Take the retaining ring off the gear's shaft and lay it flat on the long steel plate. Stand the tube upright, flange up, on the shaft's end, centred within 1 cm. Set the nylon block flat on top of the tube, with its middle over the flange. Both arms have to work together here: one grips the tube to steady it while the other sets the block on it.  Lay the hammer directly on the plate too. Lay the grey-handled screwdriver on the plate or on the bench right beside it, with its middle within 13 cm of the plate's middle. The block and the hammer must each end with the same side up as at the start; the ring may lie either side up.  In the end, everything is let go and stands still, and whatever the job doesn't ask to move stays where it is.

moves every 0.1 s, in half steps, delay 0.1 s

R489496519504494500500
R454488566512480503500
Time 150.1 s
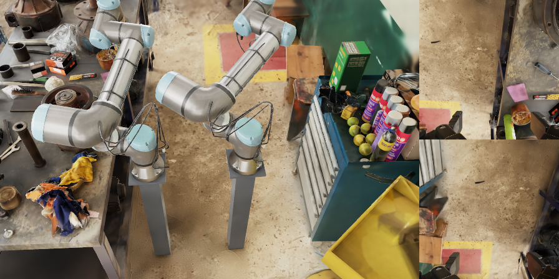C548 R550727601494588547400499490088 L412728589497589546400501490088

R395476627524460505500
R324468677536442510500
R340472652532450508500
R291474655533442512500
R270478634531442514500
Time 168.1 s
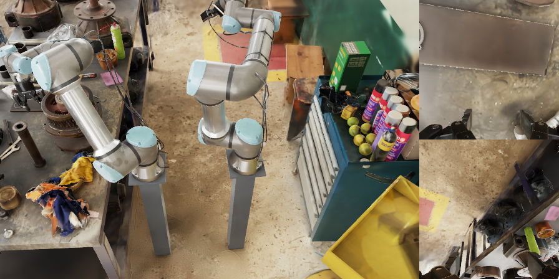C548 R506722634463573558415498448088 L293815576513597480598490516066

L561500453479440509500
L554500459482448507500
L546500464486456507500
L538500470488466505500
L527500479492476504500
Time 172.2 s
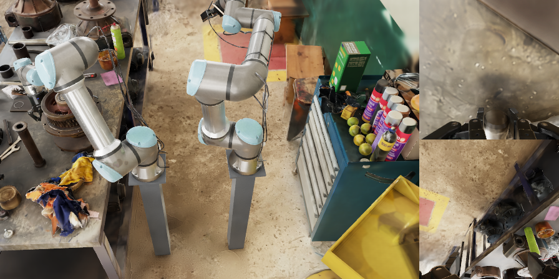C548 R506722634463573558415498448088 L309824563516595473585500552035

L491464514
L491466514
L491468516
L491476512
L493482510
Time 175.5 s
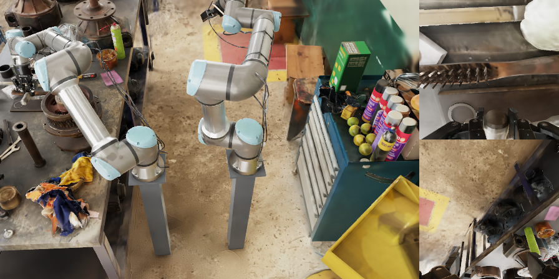C548 R506722634463573558415498448088 L273817606498595470600500492035

hold
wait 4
L500508500
L500518500
L500526500
L502534498
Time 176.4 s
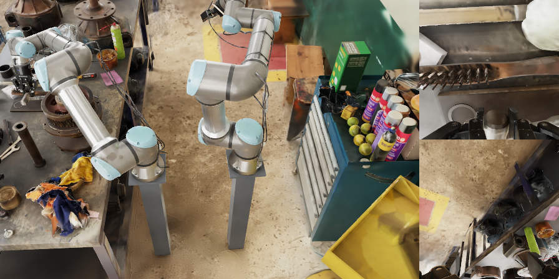C548 R506722634463573558415498448088 L272818606498595469600500492035

L502532500
L502528500
L500520500
L500512500
L500508500500500500516
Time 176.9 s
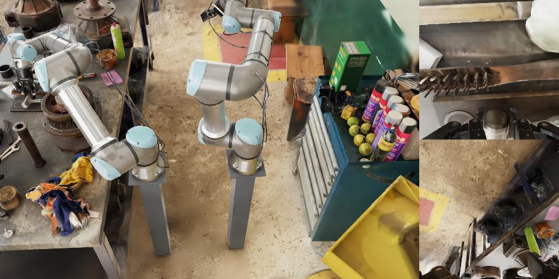C548 R506722634463573558415498448088 L272822606498595469600500492035

L500506500500500500516
L500504500500500500516
L500504500500500500516
L502492504500500500521
L502482508500500500506
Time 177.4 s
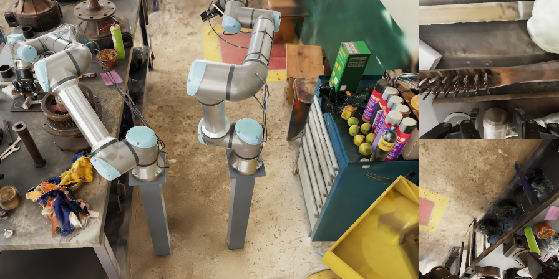C548 R506722634463573558415498448088 L272823606498595469600500492050

L501472510500500500506
L501462512500500500506
L501456510
L501450510
L501446510
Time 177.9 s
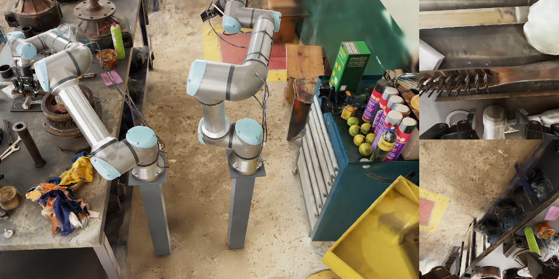C548 R506722634463573558415498448088 L272820607498595469600500492056

L501444510
L502444508
L502446508
L500446508
L500446508
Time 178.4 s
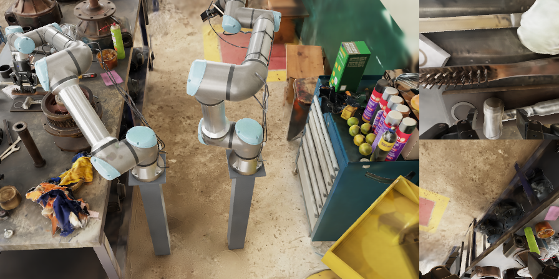C548 R506722634463573558415498448088 L273812608498595469600500492056

L500448508
L502450508
L502462506
L502472504
L502480504
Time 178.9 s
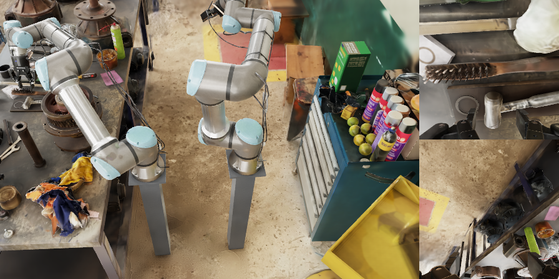C548 R506722634463573558415498448088 L273806609498595469600500492056

L500486502
L500490502
L500492502
L500494502
hold
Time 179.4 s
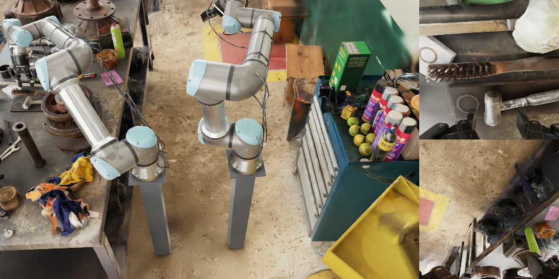C548 R506722634463573558415498448088 L273804610498595469600500492056

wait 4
L502502500
L508502504500506498500
L518502509502514496500
L531502516502526492500
L543502522505536490500
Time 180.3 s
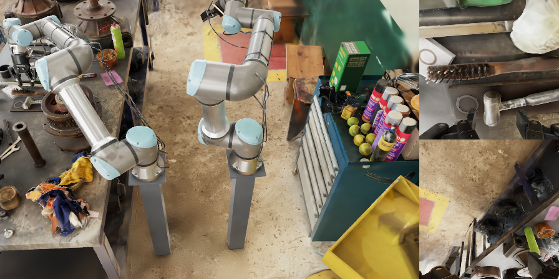C548 R506722634463573558415498448088 L274804610498595469599499490056

L557502529507548486500
L570502534507556484500
L582502536509566482500
L594502537509574482500
L606502536511582481500
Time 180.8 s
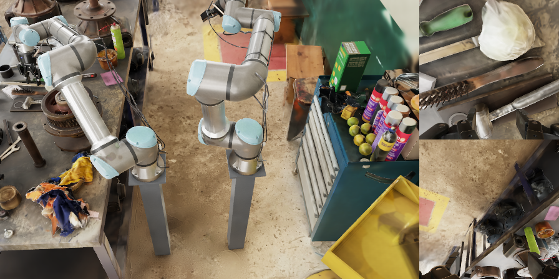C548 R506722634463573558415498448088 L282804615497596473593493465056

L616504534511588481500
L625506529513594481500
L631508525513598481500
L635508517513600481500
L640510512513602483500
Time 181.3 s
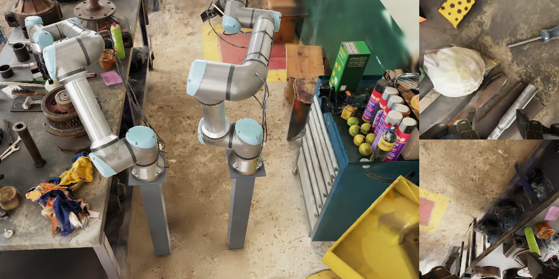C548 R506722634463573558415498448088 L300805620496598481567488427056

L642512506513602483500
L642512498513602485500
L641514492513600487500
L637514485513598489500
L629516479511594489500
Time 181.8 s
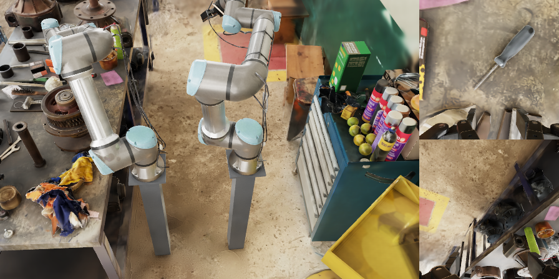C548 R506722634463573558415498448088 L321806621497599490519490402056

L623516477511590491500
L614516474510582493500
L602516473510574495500
L590514473508566494500
L576512474508556496500
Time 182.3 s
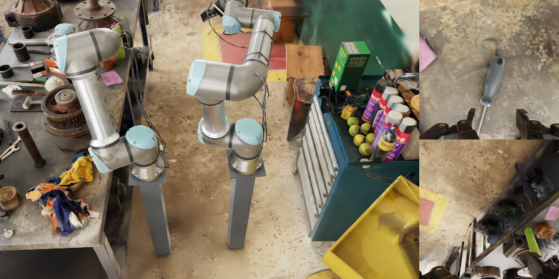C548 R506722634463573558415498448088 L339809618499600496474496403056

L561510477506546496500
L543508484504532498500
L529506490502520498500
L516504493502512498500
L508502496500506500500
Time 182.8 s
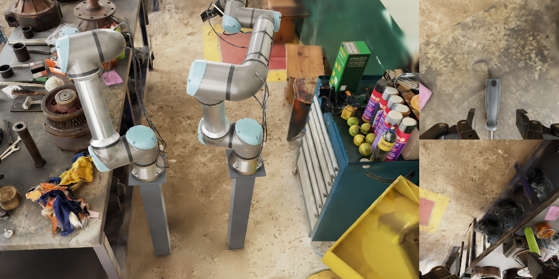C548 R506722634463573558415498448088 L347810615500600499454499411056

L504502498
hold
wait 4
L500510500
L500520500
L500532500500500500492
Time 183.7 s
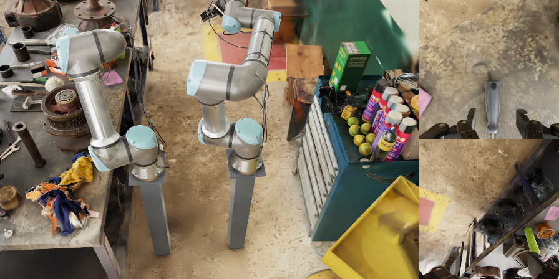C548 R506722634463573558415498448088 L348810614500600500452499412056

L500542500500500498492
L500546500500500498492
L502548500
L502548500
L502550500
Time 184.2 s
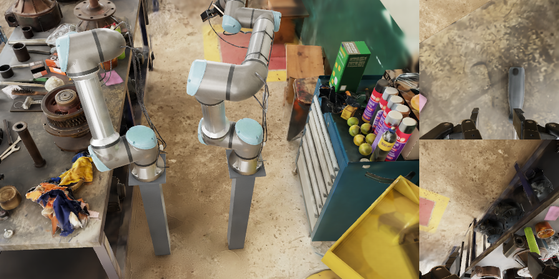C548 R506722634463573558415498448088 L348816615500600500452500412048

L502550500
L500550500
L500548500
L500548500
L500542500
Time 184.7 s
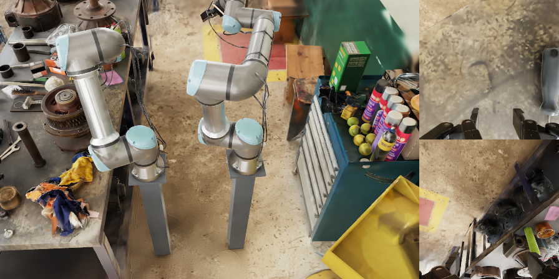C548 R506722634463573558415498448088 L348823615500600500452500412048

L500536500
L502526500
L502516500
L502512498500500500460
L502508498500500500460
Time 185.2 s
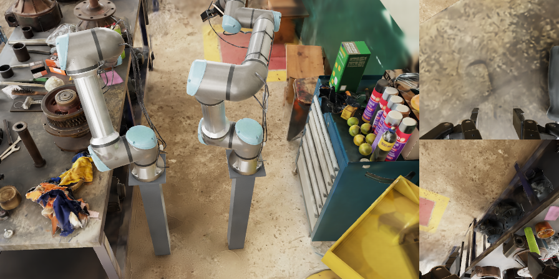C548 R506722634463573558415498448088 L348827615500600500452500412048

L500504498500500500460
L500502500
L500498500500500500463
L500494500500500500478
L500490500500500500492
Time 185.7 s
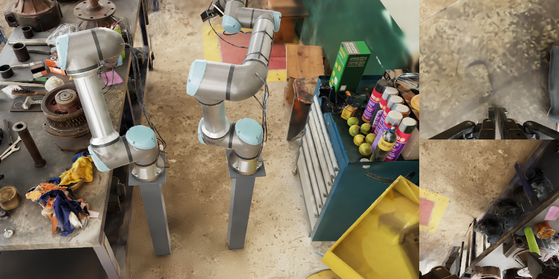C548 R506722634463573558415498448088 L348828615500600500452500413008

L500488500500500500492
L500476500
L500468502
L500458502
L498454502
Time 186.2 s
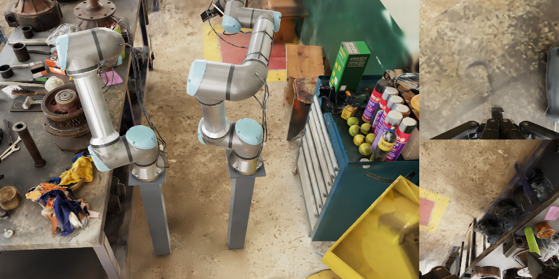C548 R506722634463573558415498448088 L349826614500600500452500413000

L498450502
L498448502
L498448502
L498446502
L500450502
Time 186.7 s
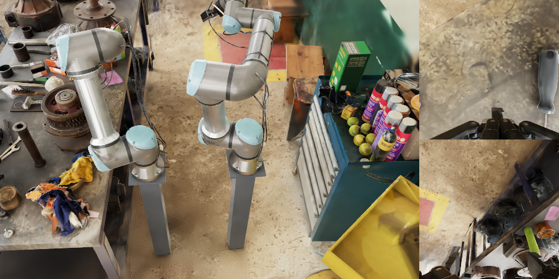C548 R506722634463573558415498448088 L349819615500600500452500413000

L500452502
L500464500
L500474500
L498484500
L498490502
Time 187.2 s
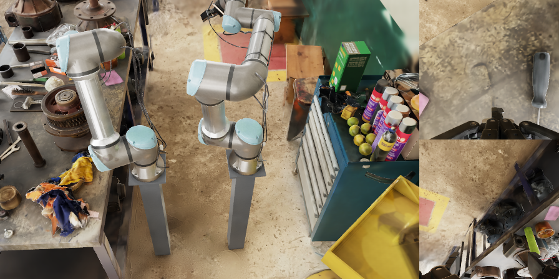C548 R506722634463573558415498448088 L349813614500600500452500413000

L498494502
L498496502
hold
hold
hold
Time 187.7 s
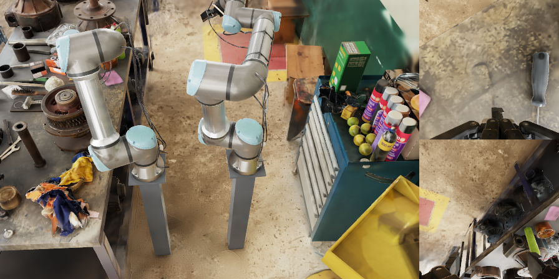C548 R506722634463573558415498448088 L348812615500600500452500413000

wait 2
L500502494498502496500
L499504488494502492500
L497506478491502485500
L496508470489502481500
L496510464487502477540
L494512460485504475540
L494512458483504473540
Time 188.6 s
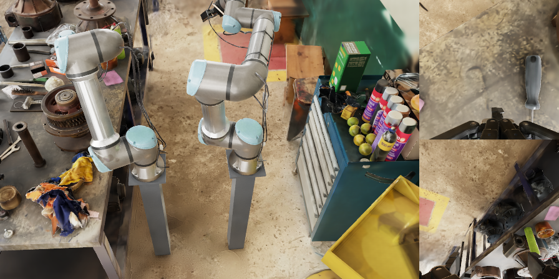C548 R506722634463573558415498448088 L348812612506600496451500413000

L494512456483504473540
L496510466487502479540
L496508468487502479530
L496508470489502479516
L496508472489502481516
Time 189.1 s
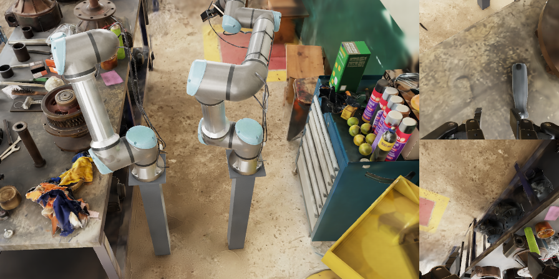C548 R506722634463573558415498448088 L347814606519597488449499414044

L496508472489502481509
L497508474489502483500
L497508474491502483500
L497508478491502485500
L497508478493502486500
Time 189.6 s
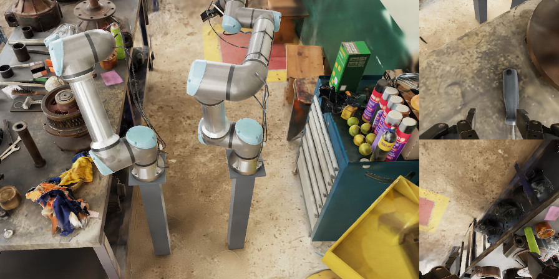C548 R506722634463573558415498448088 L346815601528595483448499415056

L497508480493502488500
L499506482493500488500
L499506484493500490500
L499506484495500490500
L499506486494500492500
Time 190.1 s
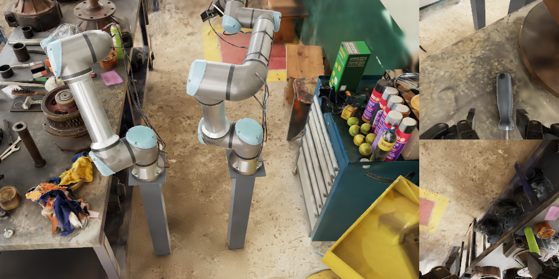C548 R506722634463573558415498448088 L345815599533592479447500415056

L499506488494502492500
L499504488494502492500
L501504490496502492500
L501504490496500494500
L500504492496500494500
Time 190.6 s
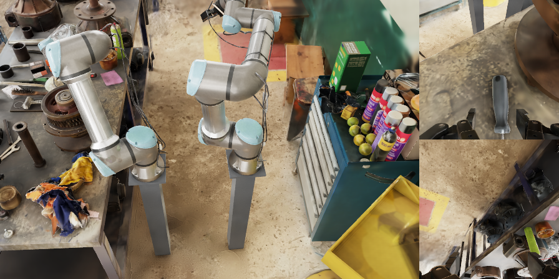C548 R506722634463573558415498448088 L345816597537590477447500415056

L500504492496500494500
L500504492496500494500
L500504492496500494500
L500504494
L500504494
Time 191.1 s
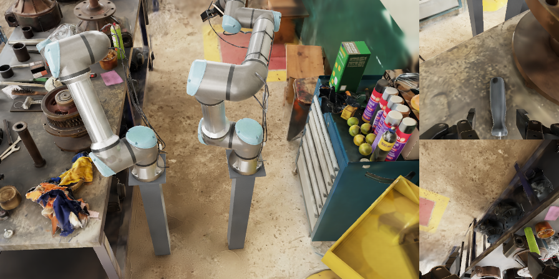C548 R506722634463573558415498448088 L345816595539588475447500415056

L500504492496500496500
L500504492496500494500
L500504492496500494500
L500504494
L500504496
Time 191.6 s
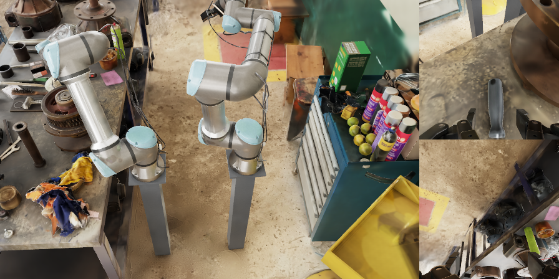C548 R506722634463573558415498448088 L345816594541587474447500415056

L500504498
hold
hold
hold
hold
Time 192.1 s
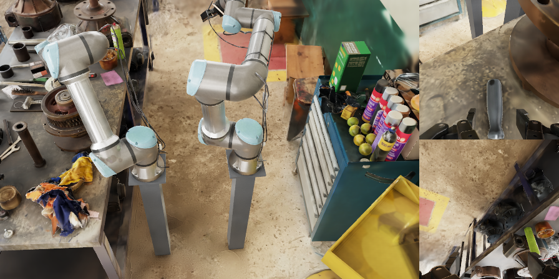C548 R506722634463573558415498448088 L345816594543586473447500415056

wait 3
L504508496
L510516493
L515526489500500500492
L519532487500500500492
L521534487500500500492
L521536487
L521534489
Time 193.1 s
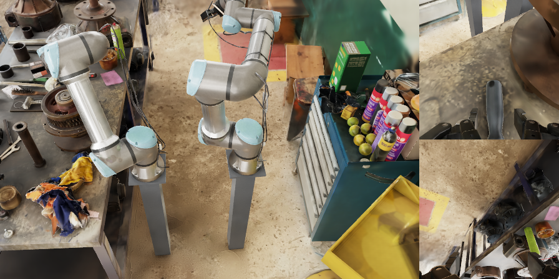C548 R506722634463573558415498448088 L347821592543586473447500415050

L519534489
L517530491
L514526493
L510518495
L506512496
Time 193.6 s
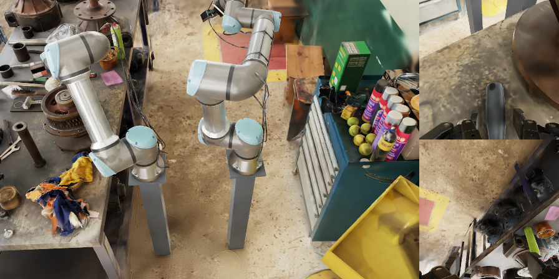C548 R506722634463573558415498448088 L349825591543586473447500415048

L504508496500500500460
L504504498500500500460
L504502498500500500460
L502498498
L502494500500500500463
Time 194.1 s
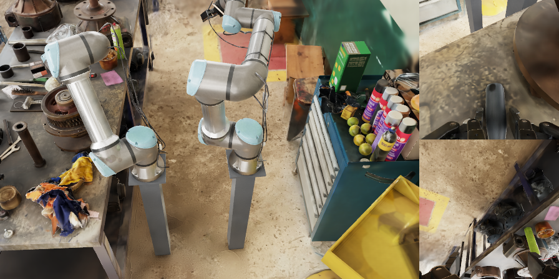C548 R506722634463573558415498448088 L350826590543586473447500415032

L500492500500500500474
L500488500500500500474
L500484500500500500474
L500476502
L500468502
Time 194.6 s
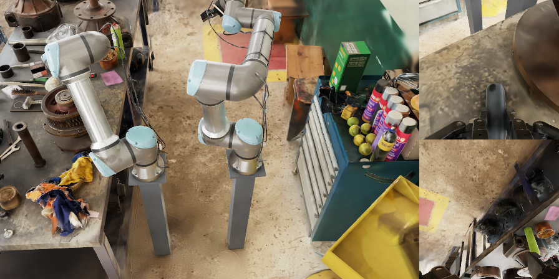C548 R506722634463573558415498448088 L350826590543586473447500415026

L500462502
L500456502
L498454502
L498452502
L498454502
